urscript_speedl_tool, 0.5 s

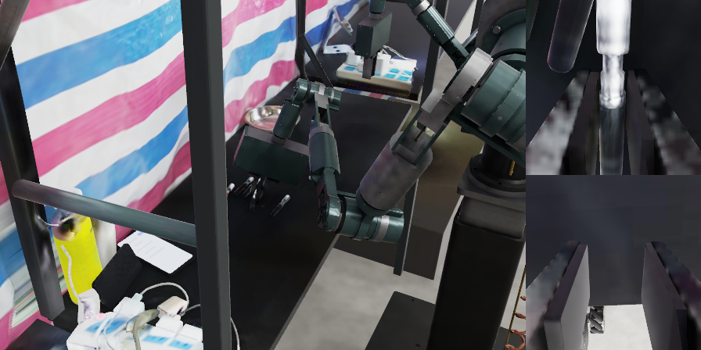R 298 678 1594, -2 100 -1, 48 1 88, 20. L -13 800 1164, -33 94 2, 94 33 -4, 10. Camera 816, 0 54 84, 100 -1 0

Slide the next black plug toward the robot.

speedl(in_tool([0.000, 0.000, 0.000, 0.00, 0.00, 0.00]), a=5) # right
rq_move(191) # right
speedl(in_tool([-0.005, 0.007, -0.014, 0.00, 0.06, 0.16]), a=5) # left
rq_move(239) # left
